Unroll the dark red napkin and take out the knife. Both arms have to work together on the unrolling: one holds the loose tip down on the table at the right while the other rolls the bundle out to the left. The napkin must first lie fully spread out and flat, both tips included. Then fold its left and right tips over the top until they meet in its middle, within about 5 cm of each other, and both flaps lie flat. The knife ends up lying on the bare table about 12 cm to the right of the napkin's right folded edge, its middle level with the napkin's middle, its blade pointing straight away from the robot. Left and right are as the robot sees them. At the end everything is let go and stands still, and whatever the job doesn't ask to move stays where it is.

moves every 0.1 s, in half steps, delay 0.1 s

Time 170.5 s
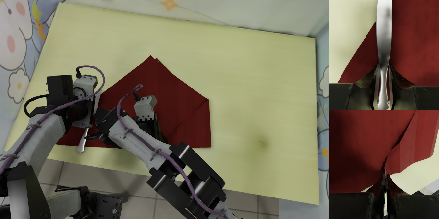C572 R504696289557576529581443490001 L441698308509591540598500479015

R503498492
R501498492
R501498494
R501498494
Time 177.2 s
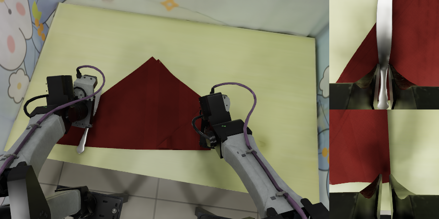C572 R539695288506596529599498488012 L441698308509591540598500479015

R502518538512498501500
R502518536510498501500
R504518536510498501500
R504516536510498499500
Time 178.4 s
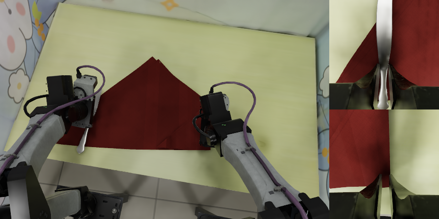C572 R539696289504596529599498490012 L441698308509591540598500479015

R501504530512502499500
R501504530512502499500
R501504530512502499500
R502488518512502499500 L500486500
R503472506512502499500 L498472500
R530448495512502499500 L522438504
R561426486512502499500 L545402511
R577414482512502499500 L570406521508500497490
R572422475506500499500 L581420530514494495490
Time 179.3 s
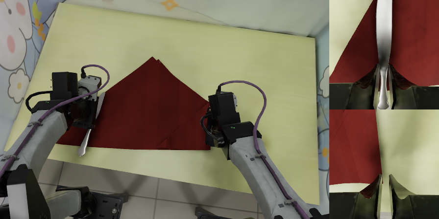C572 R545691290506594534599499487012 L445694306510594533597498476015

R559430470 L585446527515490492490
R536446478500492500500 L561456528515486492490
R537436486504492502500 L562456538517486490490
R541428490508492501500 L569456547519484490490
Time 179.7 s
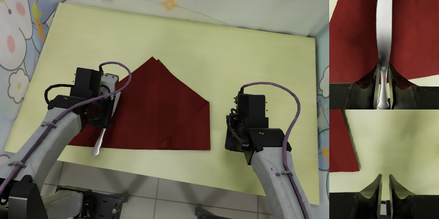C572 R555685285507594532599498485012 L457691304512595531597496474015

R555418490510496501500 L589456549519488488490
R539428492510494501500 L573460547517488490490
R535430490508492501500 L573462549517486488490
R539430486506492501500 L580460552519486488490
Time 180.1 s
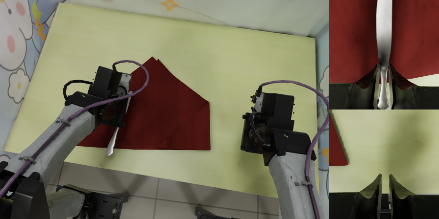C572 R564678284507594534599498484012 L468691305513595530597495476015

R552422483508494499500 L598460550519488486490
R537432488508494499500 L579458548521488486490
R535430486508492499500 L580458550520486484490
R537430484508492501500 L586458554520486484490
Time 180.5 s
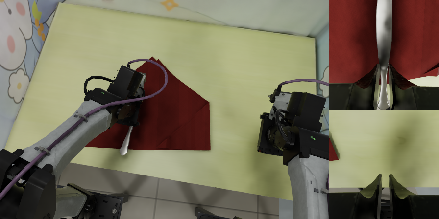C572 R572671281507594534599498484012 L479691305513595529597494477015

R552422483508494501500 L606458555520488482490
R535434486508492499500 L590458553520490482490
R531438487506490501500 L590456553520488480490
R533442485504490502500 L594454555520488480490
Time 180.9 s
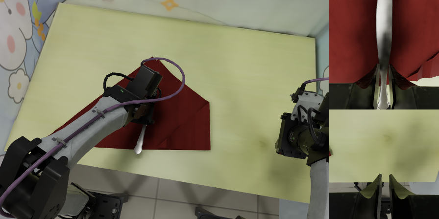C572 R581663279508593536599498483012 L489691306514595529597492479015

R550432481504494502500 L614454555520490480490
R535444488504494502500 L595456549520490480490
R531446487504492502500 L593458545518490480490
R533444485502492504500 L595458547518488480490
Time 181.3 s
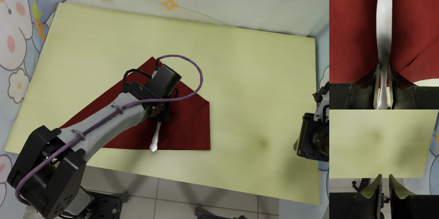C572 R590656277508592538599498483012 L501691308516594529597490480015

R546434481504494504500 L614456549518490478490
R533444487504494502500 L597456542516490480490
R505464491504492502500 L594456539514490478490
R483480496502490504500 L599456540514488478490
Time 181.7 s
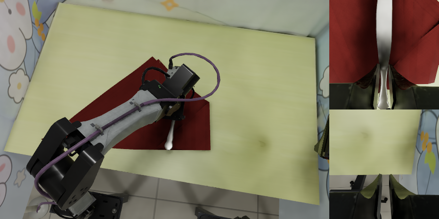C572 R599650275509592538598498483012 L513691309518593531597487481015

R484482498502494504500 L611458541514490478490
R488482501504496502500 L592460533512492481490
R490482503 L592458531512492483490
R492482503 L594458533510490483490
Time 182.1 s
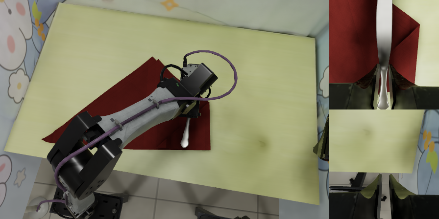C572 R598650274506592538599500485012 L525691311521592532597483483015

R494484503 L612456535510490481490
R496488500 L591460529510492481490
R496492500 L589460523510492481490
R498494500 L591460525508490481490
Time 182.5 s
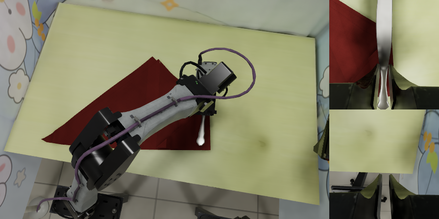C572 R597648275505592539599500486012 L537690312523592532597481484015

R498494500 L612456531510490479490
R500494500 L593458527510492481490
R500496500 L589462521508492483490
L591466521508492483490
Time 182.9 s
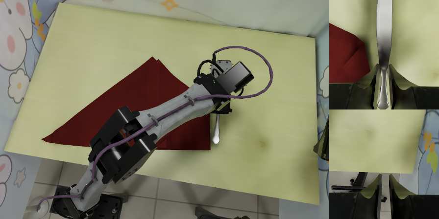C572 R597648275505592539599500486012 L549690314526591532596478485015

L603468526508492483490
L602480516508494483490
L591490509507494487490
L577492506507494487490
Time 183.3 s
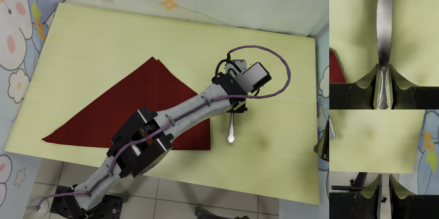C572 R597647275506592540599500486012 L561692315528590533596475486015

L557482510507494487490
L548480513509494487490
L546474517509492487490
L552474521511494485490
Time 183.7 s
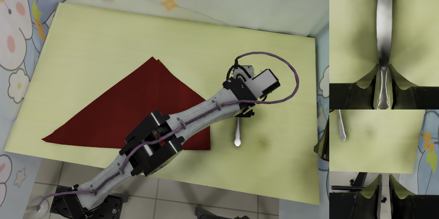C572 R597647275506592540599500486012 L567697313527591532596476487015

L550478517511494485490
L541476512509496487490
L535482510507496487490
L531486513507496487490
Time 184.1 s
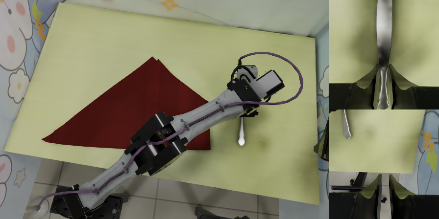C572 R597647275506592540599500486012 L570698314527590534596476487015

L529492511507496487490
L529496511507496487490
L529496511507496487490
L527496511505498487490
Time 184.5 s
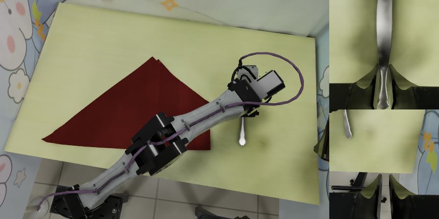C572 R597647275506592540599500486012 L570698314527590534596475487015

L525494511505498489490
L525494509505498489490
L525494511505498489490
L525494509505498489490
L525494509505498489490
L523494510505498489490
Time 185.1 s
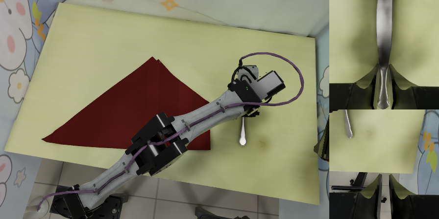C572 R597647275506592540599500486012 L571698314528589535596475488015

L519496508503498492490
L513496505
L506496501
L502496500
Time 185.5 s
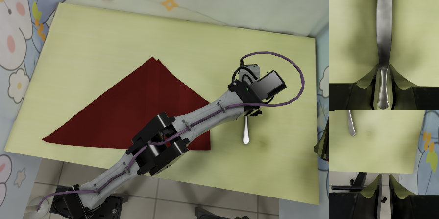C572 R597647275506592540599500486012 L573698315531588537595471488015

hold
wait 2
L500498500500500500516
L500498500500500500516
L500498500500500500514
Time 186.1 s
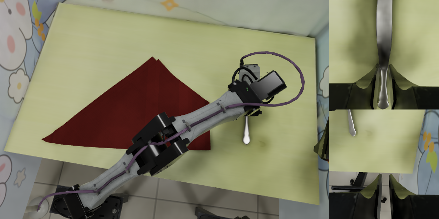C572 R597647275506592540599500486012 L574698315532587537595470488022

L490502501
L490502501
L490502501
L490502501
L490502501
L490502501
L486490501
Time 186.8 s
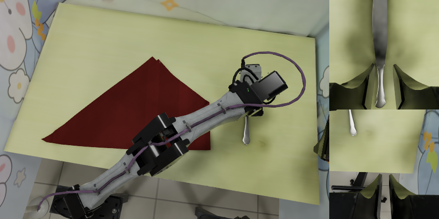C572 R597648274506592540599500486012 L575697315533587537594469488029

L484480502
L470458497
L459436494
L437412490
